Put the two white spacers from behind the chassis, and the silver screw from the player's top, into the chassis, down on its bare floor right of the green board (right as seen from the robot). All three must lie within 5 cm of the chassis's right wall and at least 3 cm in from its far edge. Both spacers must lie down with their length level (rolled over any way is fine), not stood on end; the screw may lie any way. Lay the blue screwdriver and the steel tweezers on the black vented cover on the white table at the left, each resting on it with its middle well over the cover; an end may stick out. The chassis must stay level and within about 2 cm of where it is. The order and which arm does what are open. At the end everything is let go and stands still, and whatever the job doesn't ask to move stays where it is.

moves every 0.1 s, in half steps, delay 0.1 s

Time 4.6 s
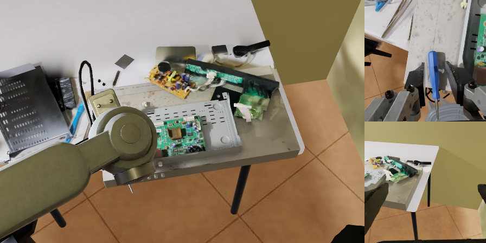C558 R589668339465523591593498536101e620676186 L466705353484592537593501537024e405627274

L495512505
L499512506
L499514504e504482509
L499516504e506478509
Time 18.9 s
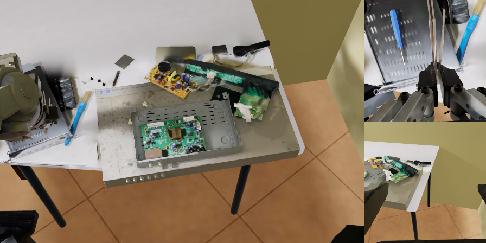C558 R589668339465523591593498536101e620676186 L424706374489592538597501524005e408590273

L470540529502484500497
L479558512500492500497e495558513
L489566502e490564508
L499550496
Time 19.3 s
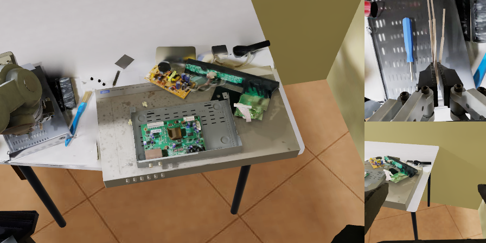C558 R589668339465523591593498536101e620676186 L419714380485591538594502533004e410597278

L501530496
L500510500500500500515
L502504498500500500515
L502502498500500500512
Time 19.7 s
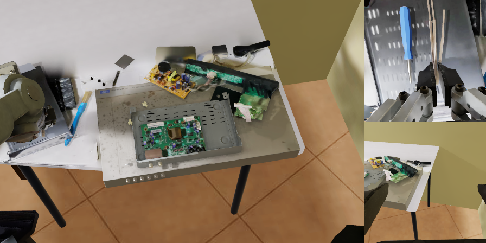C558 R589668339465523591593498536101e620676186 L419719379485591538594502534010e410602278

L500504498
L500504498
L500504498
L500504498
L502460498
L502416498
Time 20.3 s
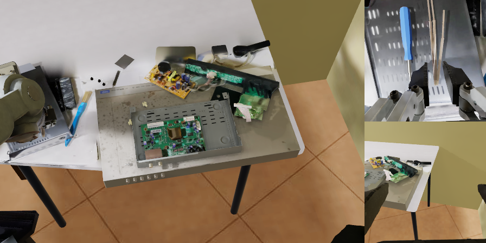C558 R589668339465523591593498536101e620676186 L419718379485592537594502534018e409601278

L524406494500516498500e469470459
L546428483499532496500e468476457
L536470481499522496500
L513488494500506498500
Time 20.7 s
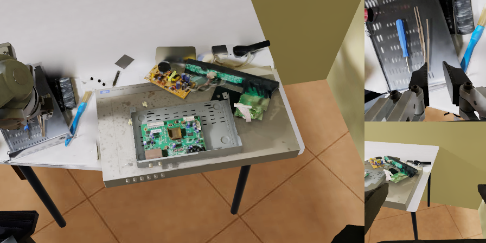C558 R589668339465523591593498536101e620676186 L423704377491592538598501522018e405596272

hold
hold
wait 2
L524496482500508500500
L550494465498518498500
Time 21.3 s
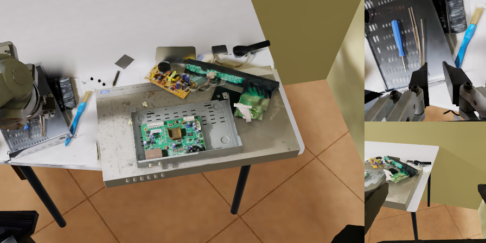C558 R589668339465523591593498536101e620676186 L425703376492592538598500520018e404595271

L568494456498524498500
L547496470498516498500
L549496469498514498500
L554494464500518498500e502474490
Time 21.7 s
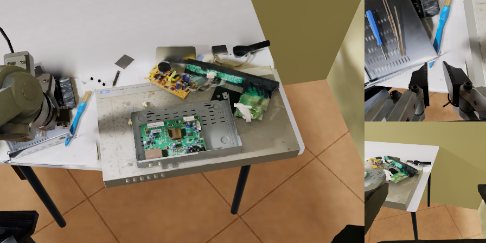C558 R589668339465523591593498536101e620676186 L435702370498592538600499507018e403593268

L568492456498522498500e504470491
L543494470498516500500
L546494472498516498500
L554496464498520498500
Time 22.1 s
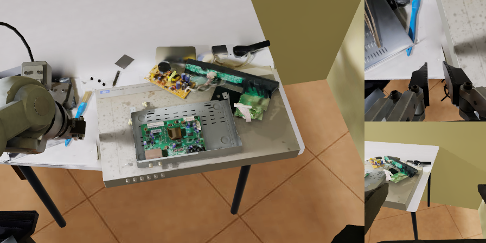C558 R589668339465523591593498536101e620676186 L444701364504593538600498496018e403589266

L563494457498522498500e507474495
L547494468500514498500e512470500
L535494476500512500500
L533498476498512500500
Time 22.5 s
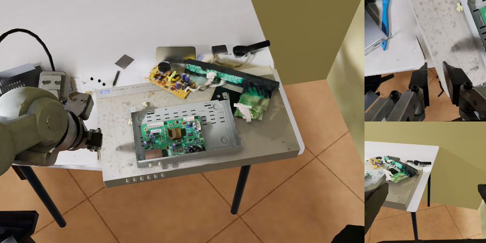C558 R589668339465523591593498536101e620676186 L454700357509593536599496484018e404586265

L533498478498512498500
L528496481500510498500e514474503
L523496486500508500500e519468506
L516498489500506502500
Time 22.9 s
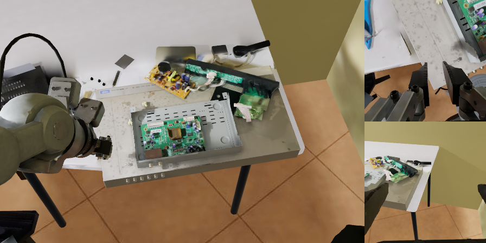C558 R589668339465523591593498536101e620676186 L460700354513593535597495477018e405583265

L514498491500504500500
L514498489500506500500
L514498491e517474505
L514498491500504498500e521470506
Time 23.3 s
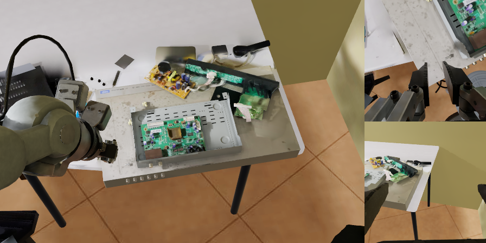C558 R589668339465523591593498536101e620676186 L462700352514593535596495474018e406581266

L507498493
L501500496
hold
hold
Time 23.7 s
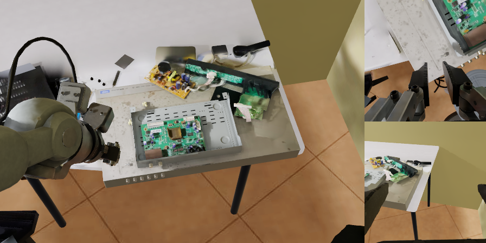C558 R589668339465523591593498536101e620676186 L464699351515593535596494473018e409578267

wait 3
L516520501500516500500
L530540502500532502500
L524556505498520502500
L512558513
L506542511e522512531
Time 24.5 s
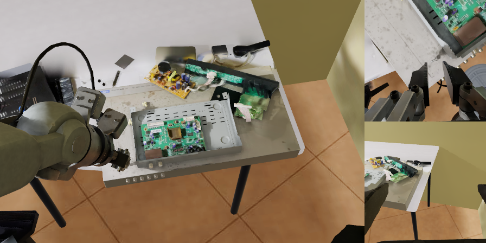C558 R589668339465523591593498536101e620676186 L468707352519593532591495459018e412580272

L503524507e520500520
L497510504500500500483
L495504503500500500483
L498502500500500500490
